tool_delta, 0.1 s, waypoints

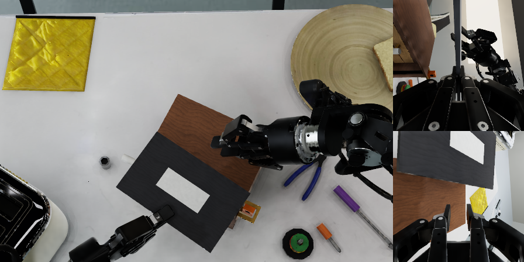R 45 957 309, -76 64 15, -58 -76 29, 27. L -51 961 193, 82 -1 58, 0 -100 -2, 6. Camera 1175, 0 94 33, 100 0 0

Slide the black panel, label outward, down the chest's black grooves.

R513501481480504499501 L482551475500488499494
